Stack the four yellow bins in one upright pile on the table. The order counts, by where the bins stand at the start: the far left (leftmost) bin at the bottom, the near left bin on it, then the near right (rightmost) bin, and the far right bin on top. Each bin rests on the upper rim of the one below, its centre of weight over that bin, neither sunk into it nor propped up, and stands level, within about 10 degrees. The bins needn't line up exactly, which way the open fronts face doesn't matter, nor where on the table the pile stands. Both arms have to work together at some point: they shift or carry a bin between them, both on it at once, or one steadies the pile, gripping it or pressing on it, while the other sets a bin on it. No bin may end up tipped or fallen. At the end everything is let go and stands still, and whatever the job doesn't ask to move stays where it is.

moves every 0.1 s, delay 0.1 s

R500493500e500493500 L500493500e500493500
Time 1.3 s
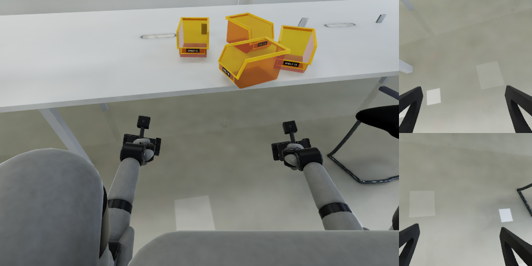C546 R590659381518566573597475499089e576604264 L443654383487564575598520500088e455603265

R501486500e501485500 L502488499e501486500
R502480500e501479500 L502482499e501480500
R502477500e501478500 L501480499e501478500
R501477500e501478500 L501480499e501478500
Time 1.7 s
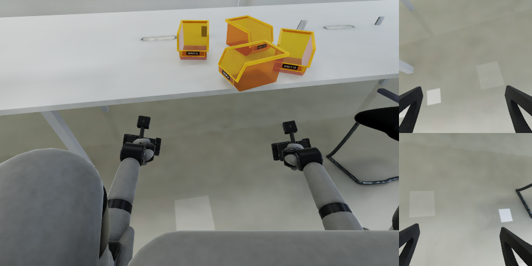C546 R588655381518566573597475498089e573600264 L441650384487564575598520500088e452600266

R501478500e500478500 L501480499e500478500
R501477500e500477500 L501480499e500478500
R501478500e501477500 L501480499e501478500
R501478500e501477500 L502479500e501478500
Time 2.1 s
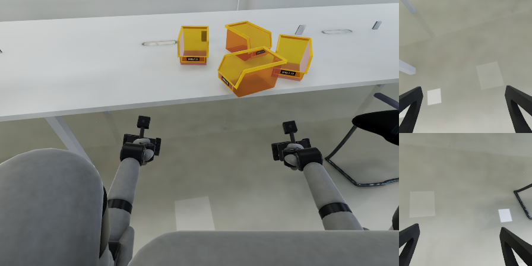C546 R591657382518566573597475499089e576602266 L444652386487564575598520500088e455602268

R501478500e501477500 L501479499e501478500
R501477500e500477500 L501480499e500478500
R501477500e500477500 L501480499e500478500
R501478500e501477500 L501479499e501478500
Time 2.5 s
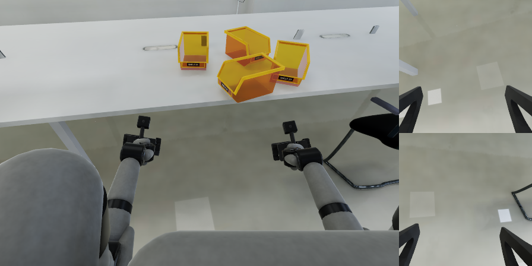C546 R589655382517566573597475499089e575600266 L442650385487564575598520501088e454600267

R501478500e501477500 L502479500e501478500
R501477500e501477500 L501480499e500478500
R501477500e500478500 L501480499e500478500
R502478500e500478500 L501480499e501478500
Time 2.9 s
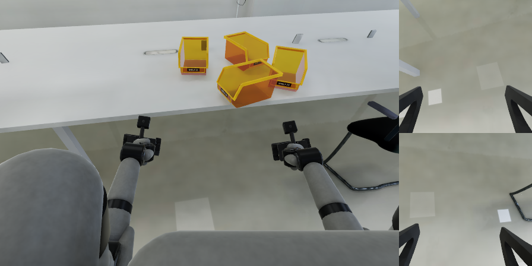C546 R590654383518566573597475499089e575600267 L443650386487564575598520500088e454599268

R501478500e501477500 L502480499e501478500
R500478500e501477500 L501479499e501478500
R501477500e501477500 L501480499e500478500
R502477500e500477500 L501480499e500478500
